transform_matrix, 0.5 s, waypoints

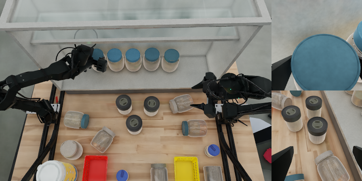R 31 -250 258, 14 77 -62, 98 -17 0, 79. L 280 209 204, 76 -33 -56, -39 -92 0, 78. Camera -300 -21 1051, 41 3 -91, 1 -100 -2
right matrix: 0.107 0.985 0.136 0.031 0.608 -0.173 0.775 -0.250 0.787 0.000 -0.618 0.258; gripper: 0.079
left matrix: 0.513 -0.394 0.763 0.280 -0.217 -0.919 -0.329 0.209 0.830 0.003 -0.557 0.204; gripper: 0.078

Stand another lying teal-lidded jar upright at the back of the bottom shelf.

right matrix: 0.062 0.997 0.048 -0.005 0.904 -0.077 0.420 -0.238 0.423 0.017 -0.906 0.206; gripper: 0.080
left matrix: 0.506 -0.422 0.753 0.250 -0.240 -0.907 -0.347 0.220 0.828 -0.006 -0.560 0.214; gripper: 0.080
